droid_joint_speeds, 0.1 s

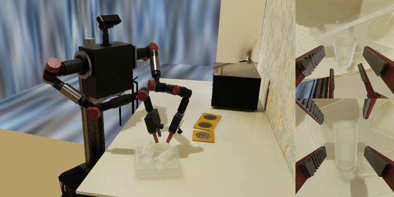R joints 141 -118 -117 -55 3 95 10, 450 45 90, 24 15 -96, 49 -87 -1, 70. L joints -131 -118 101 -55 -8 103 -58, 504 86 87, -18 -31 -93, 49 -85 19, 70. Torso joints 530. Base. Head 0 48. Camera 1477 -1072 890, -66 67 -34, 71 71 0

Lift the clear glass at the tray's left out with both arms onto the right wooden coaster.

[-0.05, 0.04, -0.03, 0.35, 0.00, -0.40, 0.00, 0.00, 0.08, 0.00, 0.04, 0.29, -0.01, -0.35, 0.05, 0.00, 0.000, 0.000, 0.000, 0.00, 0.00, 0.00]
